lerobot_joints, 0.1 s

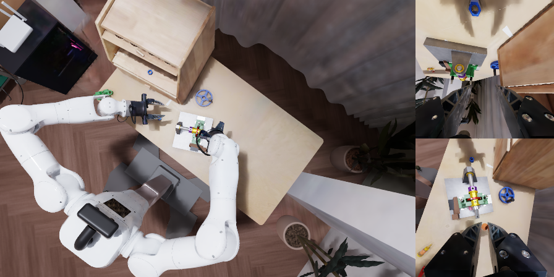R joints 34 -60 -53 -86 57 8 47, 507 -120 211, 13 30 -95, 96 21 20, 11. L joints -19 -21 53 -108 102 4 10, 460 154 164, 54 -65 -53, 77 63 0, 46. Camera 429 -148 1280, 4 3 -100, 58 -81 0
{"right_j1.pos": 34.1, "right_j2.pos": -60.0, "right_j3.pos": -53.1, "right_j4.pos": -85.5, "right_j5.pos": 57.1, "right_j6.pos": 7.8, "right_j7.pos": 46.8, "right_grip.pos": 13, "left_j1.pos": -18.8, "left_j2.pos": -21.3, "left_j3.pos": 53.0, "left_j4.pos": -108.5, "left_j5.pos": 102.1, "left_j6.pos": 4.4, "left_j7.pos": 10.1, "left_grip.pos": 54}

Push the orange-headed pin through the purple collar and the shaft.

{"right_j1.pos": 31.2, "right_j2.pos": -57.8, "right_j3.pos": -49.0, "right_j4.pos": -87.0, "right_j5.pos": 62.5, "right_j6.pos": 11.1, "right_j7.pos": 45.2, "right_grip.pos": 0, "left_j1.pos": -18.8, "left_j2.pos": -21.3, "left_j3.pos": 53.0, "left_j4.pos": -108.5, "left_j5.pos": 102.1, "left_j6.pos": 4.4, "left_j7.pos": 10.1, "left_grip.pos": 55}
